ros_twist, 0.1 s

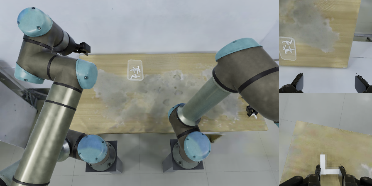R 214 -651 37, -18 -2 -98, -19 98 1, 32. L 371 293 415, 45 0 -89, -2 100 -1, 87. Camera -153 26 994, 48 -1 -88, -2 -100 0

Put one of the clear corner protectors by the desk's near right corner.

right_twist: {linear: {x: 0.000, y: -0.001, z: -0.015}, angular: {x: 0.00, y: 0.00, z: 0.00}}
right_gripper: {position: 0.000}
left_twist: {linear: {x: 0.000, y: 0.000, z: 0.000}, angular: {x: 0.00, y: 0.00, z: 0.00}}
left_gripper: {position: 0.087}
